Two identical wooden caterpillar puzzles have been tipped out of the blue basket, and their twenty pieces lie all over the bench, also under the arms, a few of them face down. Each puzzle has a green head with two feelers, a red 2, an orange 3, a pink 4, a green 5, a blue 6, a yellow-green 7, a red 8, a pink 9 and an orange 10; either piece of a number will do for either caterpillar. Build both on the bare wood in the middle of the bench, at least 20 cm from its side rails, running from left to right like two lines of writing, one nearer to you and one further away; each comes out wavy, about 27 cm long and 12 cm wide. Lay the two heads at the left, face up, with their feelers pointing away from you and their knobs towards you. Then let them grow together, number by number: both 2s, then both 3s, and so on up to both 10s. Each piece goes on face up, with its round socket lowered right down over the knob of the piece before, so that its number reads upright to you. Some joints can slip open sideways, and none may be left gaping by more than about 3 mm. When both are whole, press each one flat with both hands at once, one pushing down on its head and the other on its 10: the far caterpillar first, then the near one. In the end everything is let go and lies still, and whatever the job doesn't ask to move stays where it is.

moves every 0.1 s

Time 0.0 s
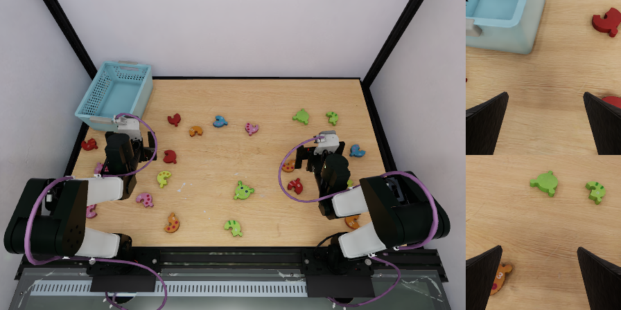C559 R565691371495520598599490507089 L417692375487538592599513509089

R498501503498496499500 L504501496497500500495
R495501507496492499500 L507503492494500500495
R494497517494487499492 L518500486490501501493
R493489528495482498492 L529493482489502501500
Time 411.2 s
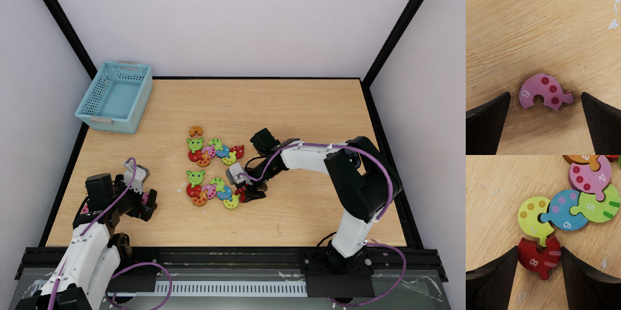C559 R504706332431566469458499591049 L427709331530570565590501457084

R497502499498500503490
R496501499498500503490
R497501499498499502490
R498502498
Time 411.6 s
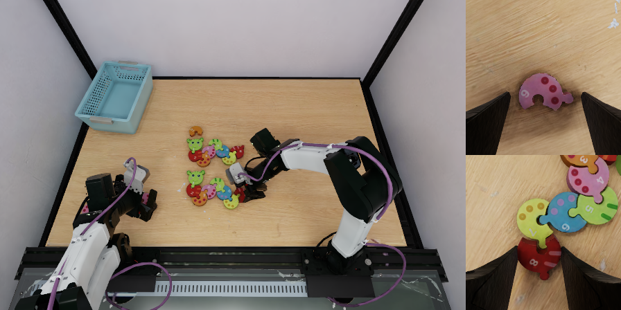C559 R504706332430564469458499591049 L427709331530570564590500457084

R499502498
hold
hold
R501502501
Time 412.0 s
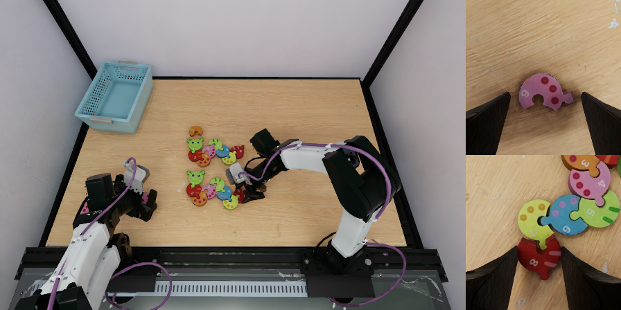C559 R503706332429563467458499591049 L427709331530570564590500457084

R501502501
R501502501
R501502502
R501502501
R502501501
R502501501
R502501501
R501503503502501499490
R500504505
R501505505
R501505504
R501505504
R501505504
R501505504
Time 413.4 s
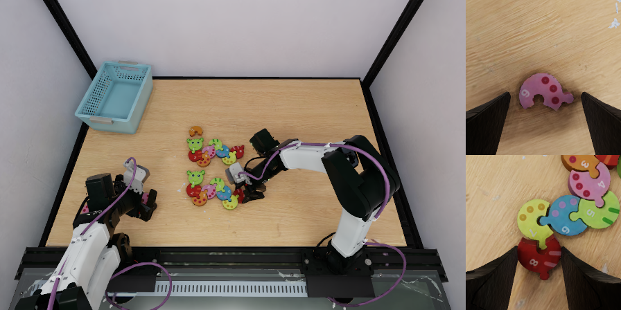C559 R503706332429562467458500591049 L427709331530570564591500458084

R501505504
R501503503
R501503503
R501503503
R501503503
R501503502
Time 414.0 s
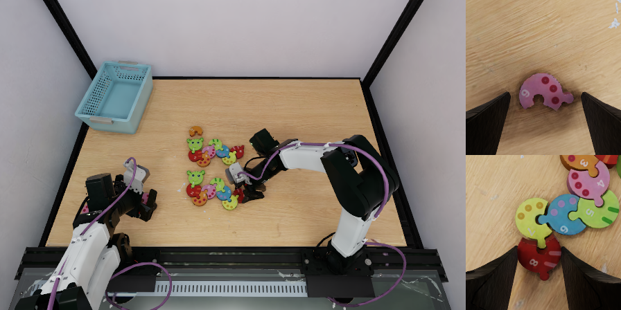C559 R503706332429563467458500591049 L427709331530570564591500458084

R501503502
R501503502
R502503501
R502503501
R502503501
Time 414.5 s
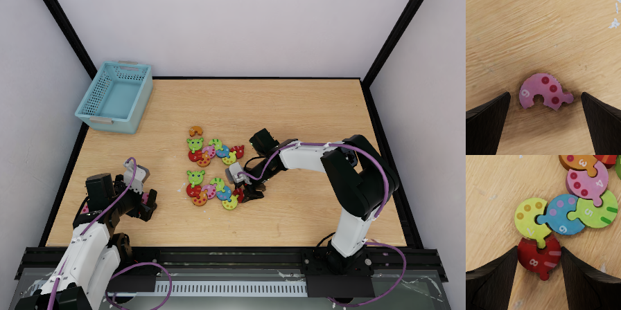C559 R503706332429563468458499591049 L427709331530570564591500458084

R502503501
R502503500
R502503499
R502502499
R502502499
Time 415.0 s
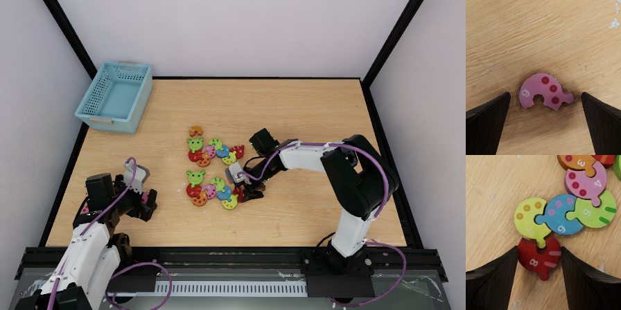C559 R502707333429563468458498591049 L427709331530570565591500458084

R502502499
R502502499
R501501496501499500508
R500500493502498501500
R500501493
R499500494500499500500
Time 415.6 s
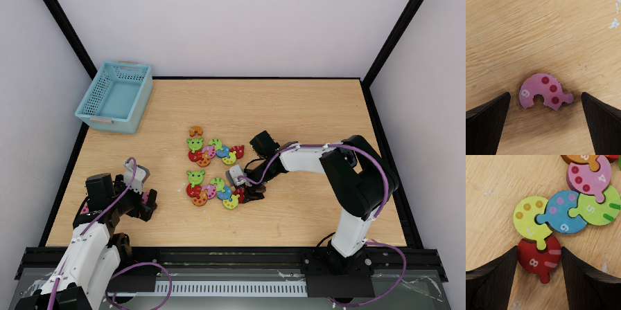C559 R503709333429564470458496591050 L427709331530570565591500458084

R497496495
R496496495497500501500
R496497495497500501500
R496498495497500501500
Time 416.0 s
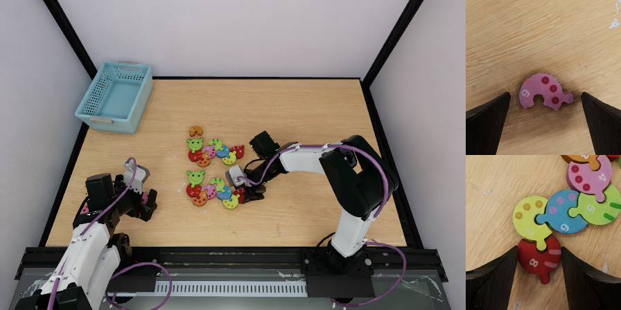C559 R503709333429564471459496591049 L427709331530570565591500458084

R496498495497500501500
R496499495
R496498495
R496498495
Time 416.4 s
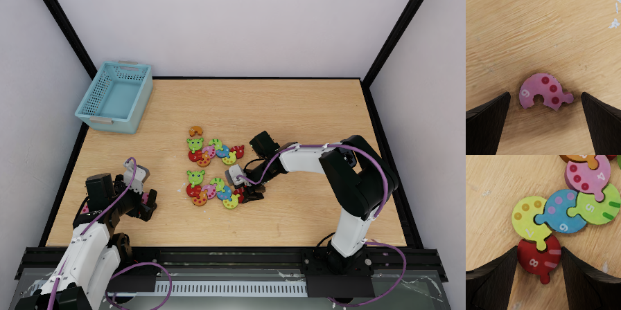C559 R503709333429564471460497592049 L427709331530570565591500458084

R496498494
R496498494
R496498494
R496498494
R496498494
R497498495
R497498495
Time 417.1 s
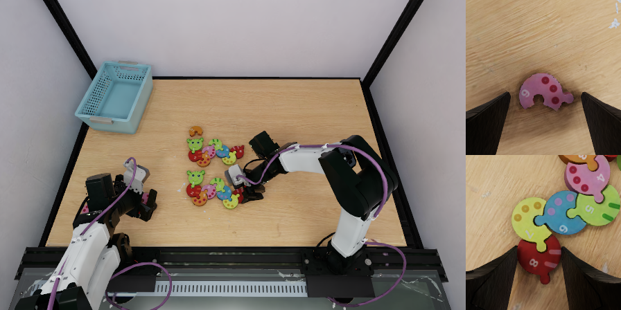C559 R503709333429564471460497592049 L427709331530570565591500458084

R498498495
R498498496
R499498496
R499498496
R499498496
R500498497
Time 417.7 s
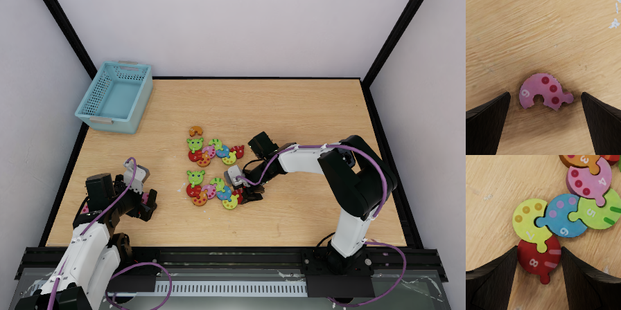C559 R502709332429564470459497591049 L427709331530570565591500458084

R500498498
R501498499
R501498499
R500498499
R500498500
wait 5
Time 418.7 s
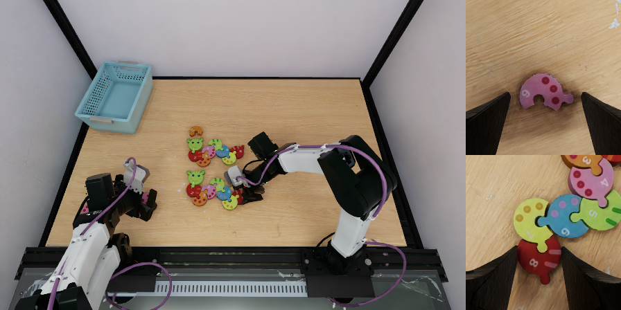C559 R502709332429564469459498591049 L427709331530570565591501458084

R499498501
R499498501
R499498502
R499498502
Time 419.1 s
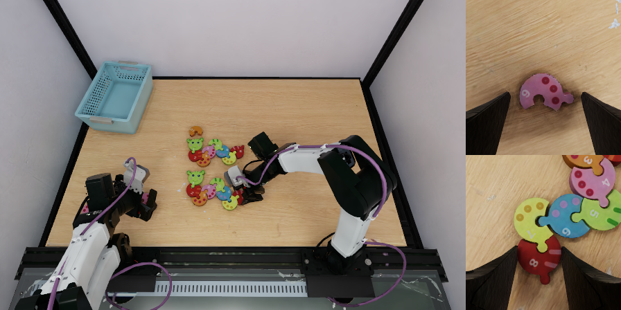C559 R502709331429564469459499591049 L427709331530570565591501458084

R499497502501500501526
R498495503501500501526
R498494503502500502520
R499493505503500502500
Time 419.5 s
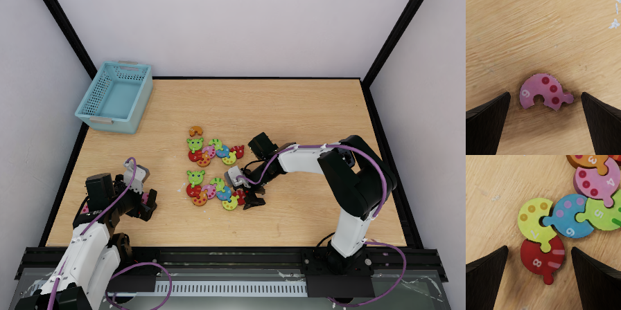C559 R503709330430563467458501591075 L427709331530570565591501458084

R499479510506500504500
R500465514510500507500
R498464514510500507500
R497454519513500509500
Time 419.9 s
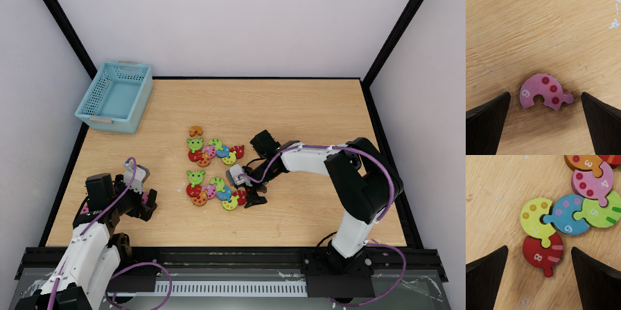C559 R503704331429563469458498591075 L427709331530570565591501458084

R495451520514500510500
R499461514510503506500 L500500500499500500463
R503472509506506503500 L500500500499500500463
R509482504500511498500 L500500500499500500474
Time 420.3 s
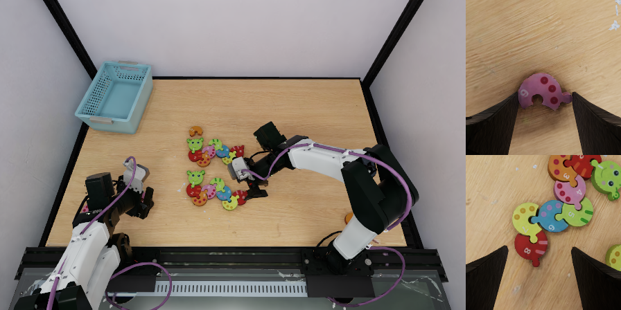C559 R503696334426562474460490591075 L427709331530570565591501458062

R516490501496516494500 L501502498499500500487
R523492500494521491500 L501496498500500500487
R528494499493525489500 L500489499501500501487
R529493500492527489500 L500476502505500501490
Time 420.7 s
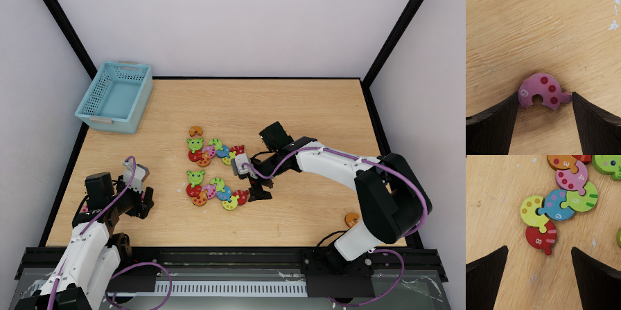C559 R507694332426564479472499596075 L427708331530570564591500458062

R528494501492527489500 L499464506510500502490
R528495501492528489500 L499464506510500502490
R528497500492528489500 L500471504507499501490
R529497499492528490500 L507483502
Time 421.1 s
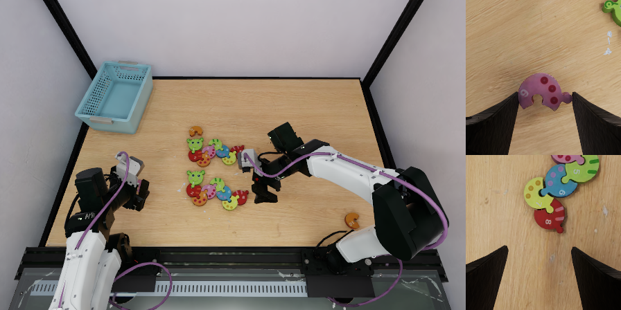C559 R515692331430571490498512599075 L426694336528560575590511459062

R529497500492528490500 L513491501497498498490
R528498501493527491500 L526491503494500497490
R526499501493526491500 L532489505493500496490
R522500501495522493500 L529491506493498497490
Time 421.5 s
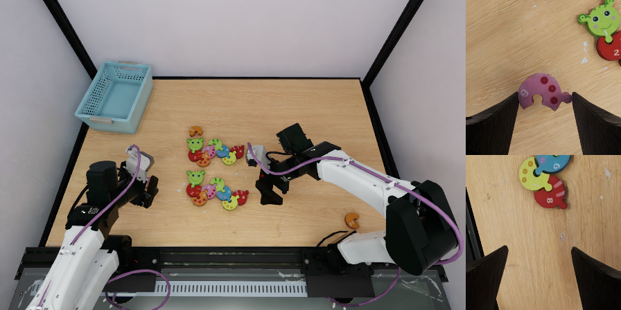C559 R520691330434575497519521596075 L434691337533562572588508453062

R520500502496520493500 L530492506493498498490
R519499502497519494500 L531491507493498498490
R520499502498519494500 L537488509493500498490
R517499503500516495500 L528489509496499498490
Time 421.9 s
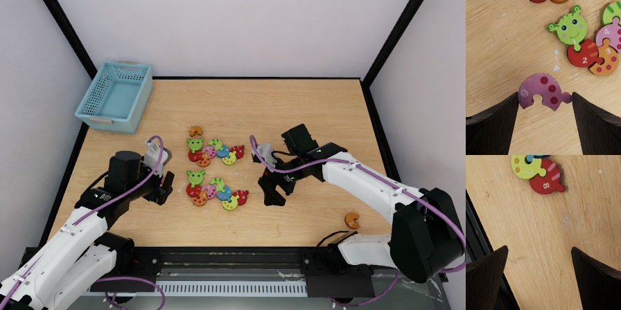C559 R525690328438579502537527589075 L447690337538570561585500447062

R517500503499517495500 L530491508495500499490
R518500503499518495500 L533493505494501500490
R520501503498519494500 L541493504492504501490
R521500503498520494500 L544496503491505503490
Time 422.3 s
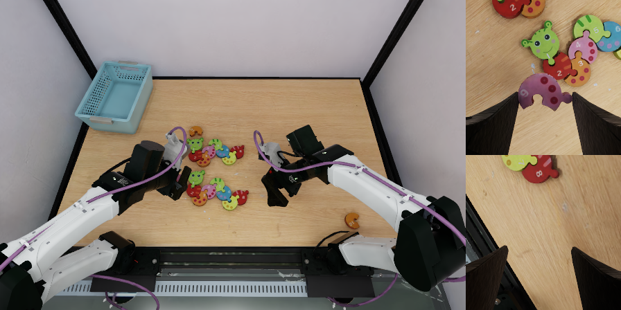C559 R528690328441581505548529583075 L458688338541574554582497442062

R521500503498520494500 L541501501489504505490
R521501503498520494500 L539500501490504505490
R522501502498521494500 L539502501490503506490
R522502502498521494500 L538505500491504507490
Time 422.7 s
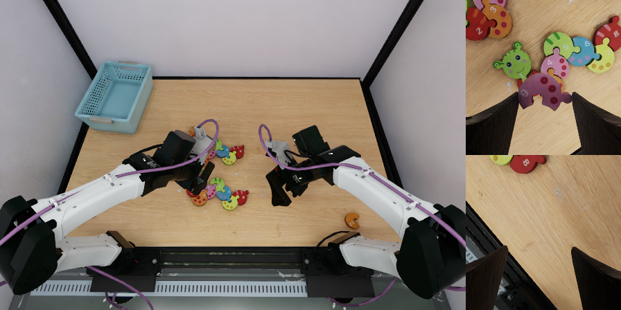C559 R533689327447584510563532570075 L475688340542581541576494436062

R522502501498521494500 L538506500491504508490
R522502501498521494500 L537508500492505509490
R521503502498520494500 L533508500492504509490
R520503502499519495500 L528508499493503508490
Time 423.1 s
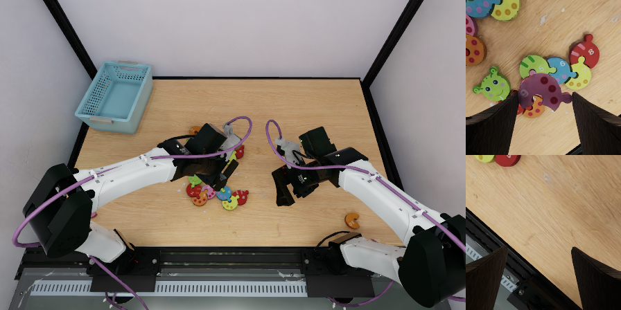C559 R537689326451586513574533558075 L488689341540585533572493431062

R517503503500516495500 L518508498494502508490
R516503503500514495500 L512507497496502507490
R514502504501513495500 L509506497497501507490
R514502504501512496500 L507506497497501506490
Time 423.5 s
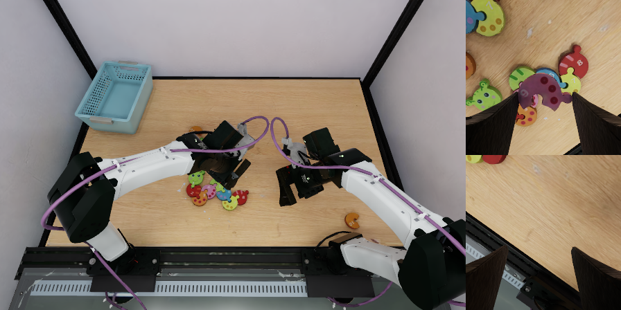C559 R541690325456588514582534547075 L496691342537588528570493429062

R513502505502511496500 L506506497497501506490
R512502505503510496500 L504506497497501505490
R511502505503509496500 L503506497498500505490
R511502505503509496500 L503505496498501505490
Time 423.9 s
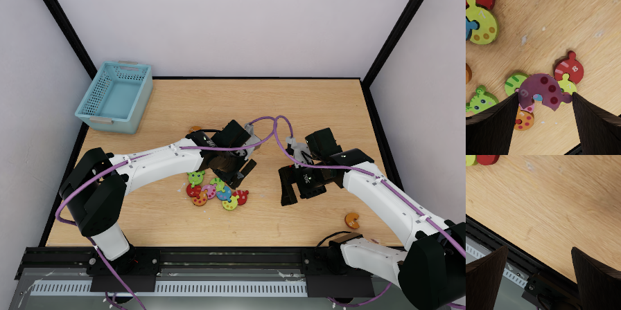C559 R542689325458589515585533540075 L499692342536590526569494427062

R512502505503509496500 L503505497498501505490
R511503505504508496500 L502504497498500505490
R510502505504506497500 L498504497498500504490
R508503505505504497500 L495503496499500504490
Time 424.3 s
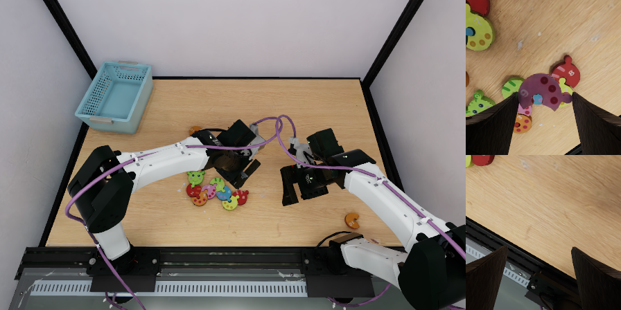C559 R543690324459590516587533536075 L501692343535590525568494427062

R508502506505504497500 L494503496499499504490
R507502506505503497500 L494503496499499504490
R507502506505503497500 L495503496499499503490
R505502507505503498500 L496502497
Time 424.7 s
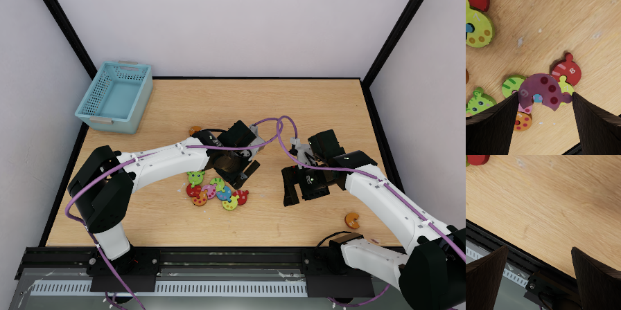C559 R545690324461590517588531535075 L501692342534591525568495427062

R503501507504502499500 L497502498
R501500506503501499500 L498501499
R500499505
R499499503
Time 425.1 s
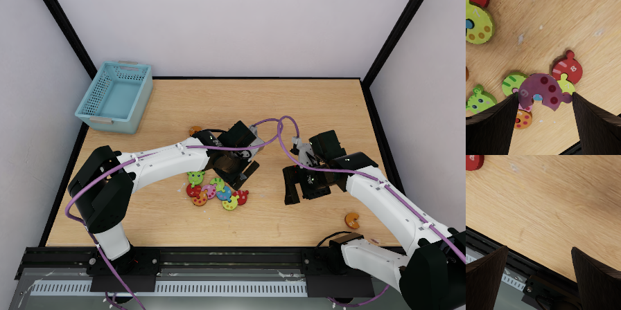C559 R545690325463590521589529535075 L500693342532591525569495427062

R499499501
hold
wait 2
R506500498497507500500 L512503502499502502490
R513500497495515499500 L524506503498504504490
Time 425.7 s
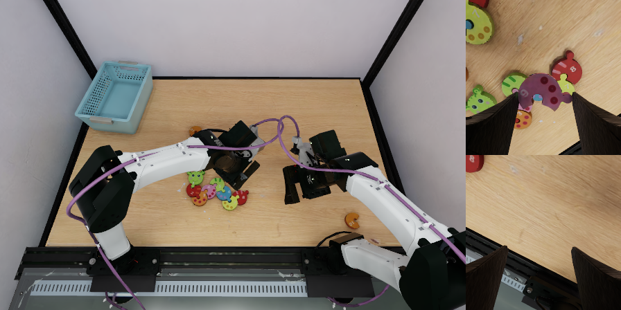C559 R546690326463590522590529533075 L501693342532592524568496427062

R519501495493522498500 L532510504498506505490
R523502491492525496500 L531512502498506506490
R524504488490526496500 L523511500498505506490
R525506486489527495500 L519507502498505506490
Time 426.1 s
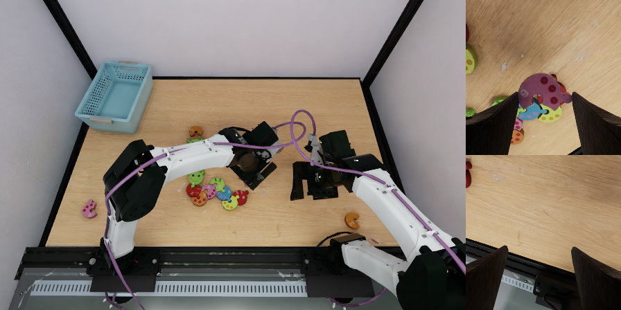C559 R551690326470592526595528510075 L513697343529593520564497424062

R526507485489527495500 L518506503499504505490
R526507485489527495500 L517506503500504505490
R526507484489528496500 L515509501500504504490
R526507485490528496500 L513512498501504503490
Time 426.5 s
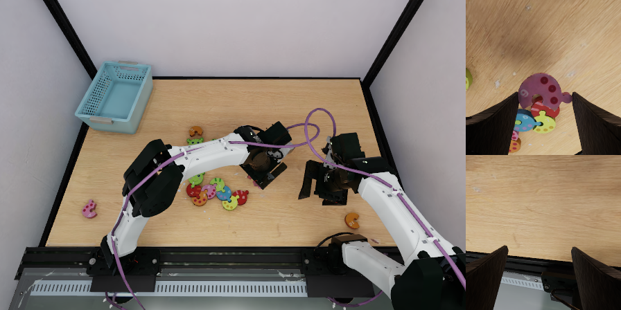C559 R558690325480594526595526482075 L520699345527594519562498422062

R526508484490528496500 L506511497501504501490
R525507484490527496500 L501510496502503500490
R525507485490527496500 L497508497502502499490
R525508485490527495500 L494510496
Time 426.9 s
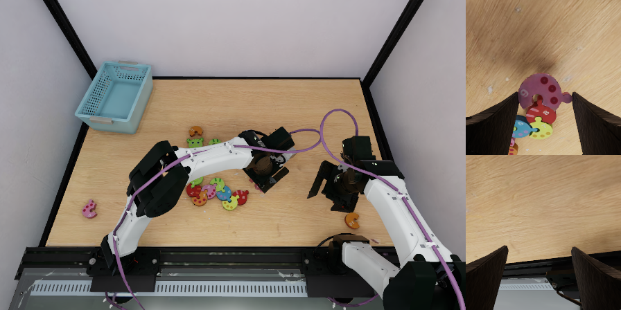C559 R565691324488596526588522459075 L521702343527595519561499421062

R525508484490527495500 L492509495501502500490
R525508483491528495500 L494506496
R525508483492528495500 L496501498502501499490
R525508483492528495500 L496499498
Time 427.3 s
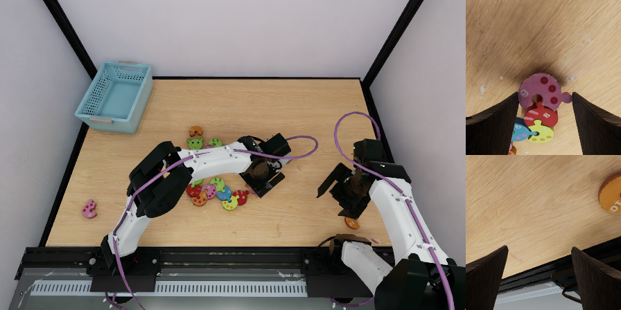C559 R572693322498597523575517436075 L518707341524596517561499421062

R524508484492528496500 L499494500502501498490
R524508484492528496500 L499494500502502498490
R524509484492528496500 L499493500
R524510484491528495500 L499493500
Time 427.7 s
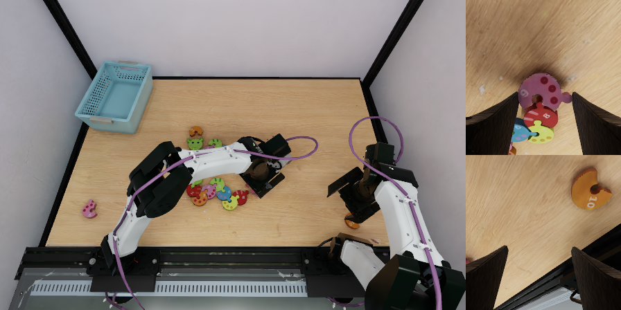C559 R580694321507598519552513415075 L518707341523596517561499421062

R525511485492528495500 L499493500
R525512486492528495500 L499493500
R525512486493527495500 L499493500
R525511489494526494500 L499493500
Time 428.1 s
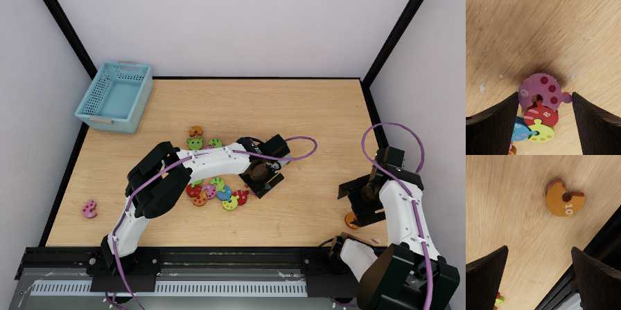C559 R586696319514598512530508405075 L517707341524596518561499421062

R518509491495519495500 L501494501
R516508490495517495500 L501496501
R515507489495516496500
R513506489495514497500
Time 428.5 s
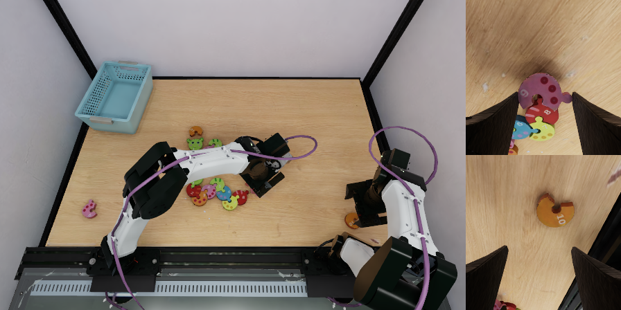C559 R591697318519598509513506401075 L518705341526595519560500420062

R512506488495513497500
R510506488495511497500
R508506488495510497500
R508506487495510497500
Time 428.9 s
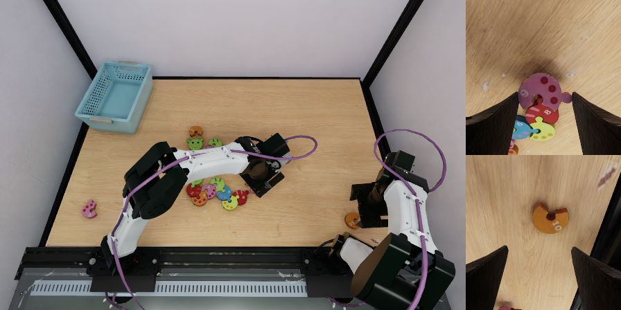C559 R594698317522597506501506400075 L518705341526595519560500420062

R508506487495511497500
R508506487494510498500
R507505487494508498500
R505505489494505499500
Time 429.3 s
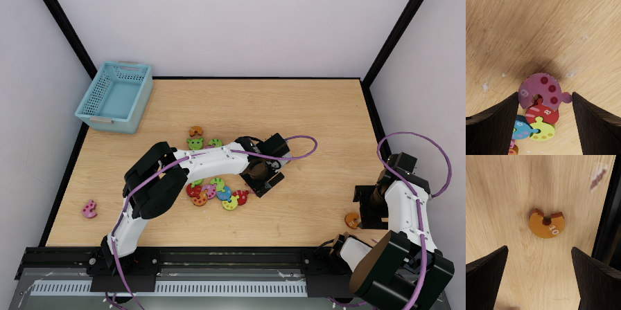C559 R596699316524597503493505400075 L518705341526595519560500420062

R503504490495504499500
R502504491495502499500
R502504491495502499500
R502504491495502499500
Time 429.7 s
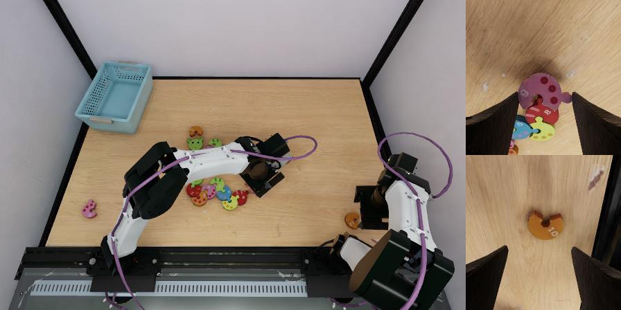C559 R596699315524597502491504400075 L518705341526595519560500420062

R501504491496501499500
R500502493497501500500
R500501495
R499500497
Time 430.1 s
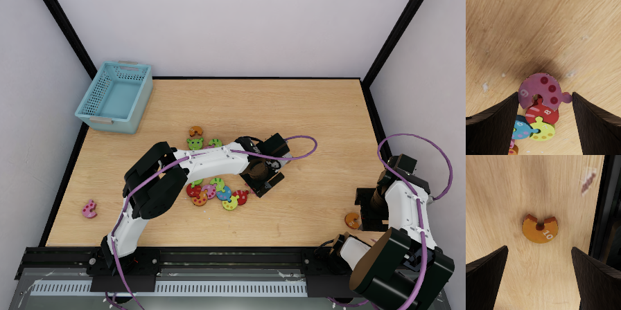C559 R597700314525597499490501401075 L518705341526595519560500420062

R499500498
R498499499
hold
hold
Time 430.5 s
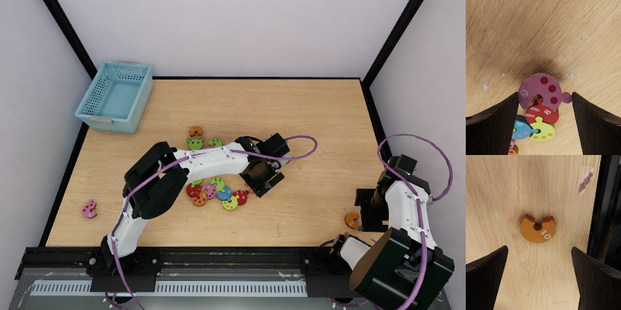C559 R597700313525597498490500401075 L518705341526595519560500420062

hold
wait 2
R502506505502500499500 L500501498500501500490
R505514508503500498500 L500502496500502500490
R504520507502500498500 L500503496
